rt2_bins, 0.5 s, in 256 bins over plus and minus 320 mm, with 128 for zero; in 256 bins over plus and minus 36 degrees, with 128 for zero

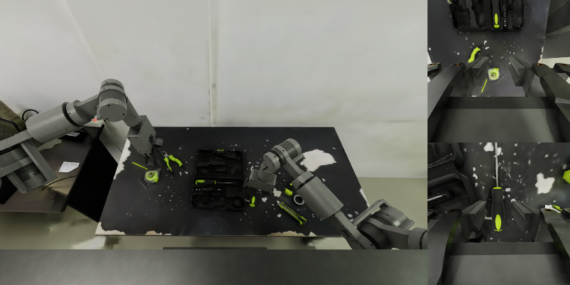R 471 -186 44, 13 -4 -99, -30 -95 0, 46. L 530 221 229, -1 -14 -99, -100 7 0, 36. Base. Camera 107 0 919, 59 0 -81, 0 -100 0

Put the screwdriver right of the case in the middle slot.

0 129 129 125 128 128 131 89 128 128 128 128 128 128 126 128 128 128
